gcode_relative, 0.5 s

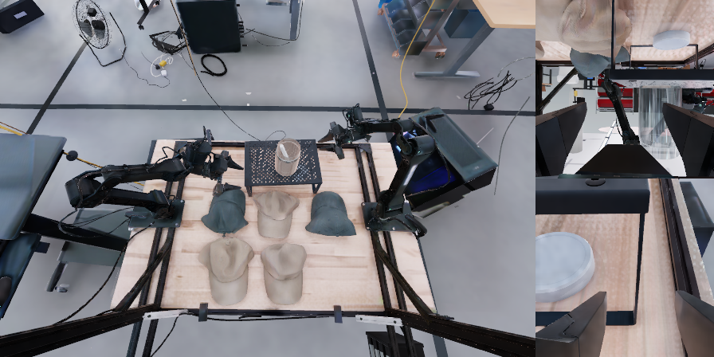R 319 -227 91, -5 87 -48, 100 5 -1, 37. L 106 135 170, -4 -90 -43, 100 -4 -1, 79. Camera -257 18 927, 43 1 -90, 1 -100 0

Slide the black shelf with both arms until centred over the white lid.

T1 G91 G1 X0.0 Y0.0 Z0.0 A0.1 B-0.1 C0.1 S36.0
T2 G91 G1 X-14.5 Y31.8 Z-31.0 A2.6 B-1.2 C4.2 S79.8
